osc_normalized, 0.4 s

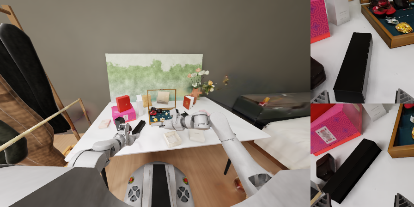R 287 19 123, 51 66 -55, 41 -75 -52, 73. L 255 192 73, 83 -14 -54, -17 -99 0, 78. Base. Camera -242 26 579, 90 1 -44, 1 -100 0

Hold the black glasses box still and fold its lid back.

[0.026, 0.114, -0.027, 0.333, 0.239, -0.162, -0.20, 0.347, -0.017, -0.132, 0.009, 0.043, -0.109, -0.52, 0.002, 0.000, 0.000]
